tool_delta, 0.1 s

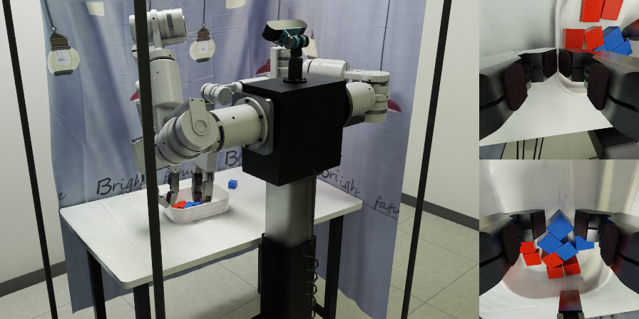R -153 836 1769, -8 99 -12, 41 -7 -91, 44. L -269 800 1692, 16 99 0, 84 -14 53, 17. Camera 863, 0 34 94, 100 0 0

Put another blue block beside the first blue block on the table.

R499501490500500500499 L500500500500500500499
